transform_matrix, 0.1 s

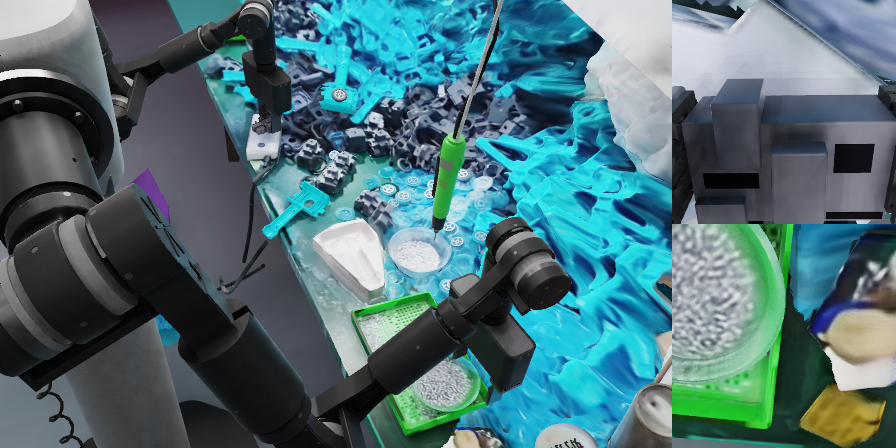R 480 -427 124, 0 1 -100, 2 -100 -1, 80. L 462 357 68, 1 1 -100, 13 -99 -1, 44. Camera 28 -897 1026, 31 65 -69, 90 -43 0
right matrix: 1.000 0.021 0.002 0.480 0.021 -1.000 0.008 -0.427 0.003 -0.008 -1.000 0.124; gripper: 0.080
left matrix: 0.991 0.130 0.007 0.462 0.130 -0.991 0.006 0.357 0.007 -0.005 -1.000 0.068; gripper: 0.044

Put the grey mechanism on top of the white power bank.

right matrix: 1.000 0.020 0.003 0.480 0.020 -1.000 0.007 -0.427 0.003 -0.007 -1.000 0.125
left matrix: 0.992 0.129 0.009 0.462 0.129 -0.992 -0.002 0.357 0.008 0.003 -1.000 0.063; gripper: 0.030
